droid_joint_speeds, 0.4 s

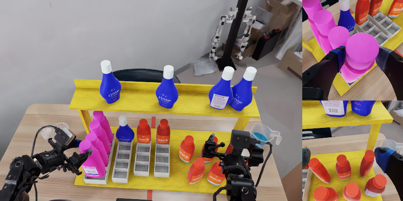R joints -23 39 14 134 37 -25 -27, 318 -248 314, 95 -10 -30, -11 -99 0, 90. L joints 18 -55 -21 107 -59 -39 33, 290 212 261, 65 -57 -51, -65 -76 1, 40. Camera -79 -25 940, 65 4 -76, 5 -100 0

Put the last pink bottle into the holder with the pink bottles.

[0.00, 0.00, 0.00, 0.00, 0.00, 0.00, 0.00, 0.00, 0.04, -0.10, 0.26, -0.14, 0.23, 0.06, -0.41, 1.00]
